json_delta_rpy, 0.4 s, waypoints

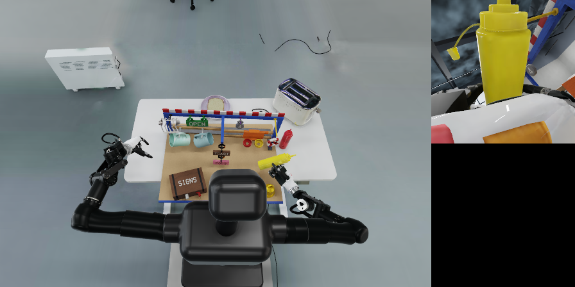R 367 -245 219, 53 57 63, 82 -14 -56, 45, tips -45 112 189, -51 183 199, -51 123 149, -71 125 142, -93 128 136. L 382 373 270, 4 -73 -68, 85 38 -37, 91, tips -1 110 174, -4 222 177, 17 140 131, 32 150 122, 53 158 115. Camera -172 33 1299, 51 1 -86, 3 -100 0

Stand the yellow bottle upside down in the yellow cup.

{"right": {"position": {"x": 8.6, "y": 10.8, "z": 21.4}, "rotation": {"roll": 26.0, "pitch": 4.3, "yaw": -1.4}, "grip": 0.00, "thumb": {"thumb_x": 0.0, "thumb_y": -0.2, "thumb_z": 0.0}, "index": {"index_x": 0.0, "index_y": 0.1, "index_z": 0.0}}, "left": {"position": {"x": 0.0, "y": 0.0, "z": -0.2}, "rotation": {"roll": 0.1, "pitch": 0.0, "yaw": 0.0}, "grip": 1.00, "thumb": {"thumb_x": 0.0, "thumb_y": 0.4, "thumb_z": 0.0}, "index": {"index_x": 0.2, "index_y": -0.4, "index_z": 0.2}}}
